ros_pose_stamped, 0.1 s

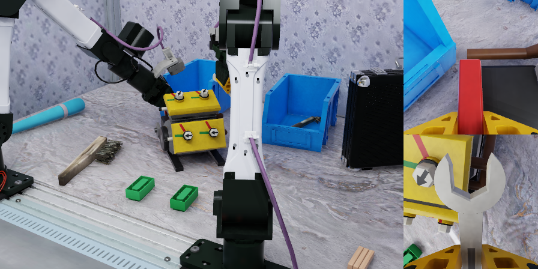R 350 -88 177, 1 24 -97, 83 -54 -13, 14. L 417 111 86, 56 -51 -65, -68 -73 0, 16. Camera -575 -594 513, 78 49 -39, 53 -85 -1
right_pose: {position: {x: 0.3498, y: -0.0879, z: 0.1768}, orientation: {x: -0.876, y: -0.467, z: -0.061, w: 0.105}}
right_gripper: {position: 0.0138}
left_pose: {position: {x: 0.4169, y: 0.1113, z: 0.0862}, orientation: {x: 0.847, y: -0.331, z: 0.387, w: 0.152}}
left_gripper: {position: 0.0161}

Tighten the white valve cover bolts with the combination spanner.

right_pose: {position: {x: 0.3491, y: -0.0858, z: 0.1570}, orientation: {x: -0.771, y: -0.619, z: -0.042, w: 0.144}}
right_gripper: {position: 0.0000}
left_pose: {position: {x: 0.4171, y: 0.1114, z: 0.0863}, orientation: {x: 0.847, y: -0.331, z: 0.387, w: 0.152}}
left_gripper: {position: 0.0000}
